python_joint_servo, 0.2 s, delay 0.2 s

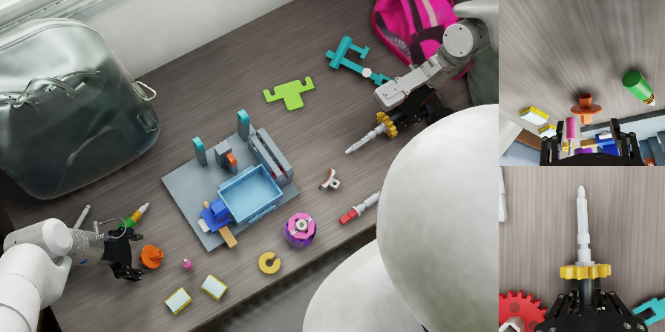R joints 68 62 -119 -76 26 -10 41, 329 -323 35, -3 40 -92, 100 6 0, 19. L joints -84 48 140 -75 148 20 39, 344 267 63, -14 -41 -90, 94 -33 1, 59. Camera 52 198 1220, 27 -16 -95, -51 -86 0
right.servo_j([1.189, 1.074, -2.074, -1.321, 0.460, -0.177, 0.711])
right.gripper.move(0.019)
left.servo_j([-1.474, 0.841, 2.446, -1.304, 2.586, 0.348, 0.686])
left.gripper.move(0.059)

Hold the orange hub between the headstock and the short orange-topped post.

right.gripper.move(0.000)
left.servo_j([-1.434, 0.809, 2.444, -1.286, 2.582, 0.331, 0.652])
left.gripper.move(0.060)
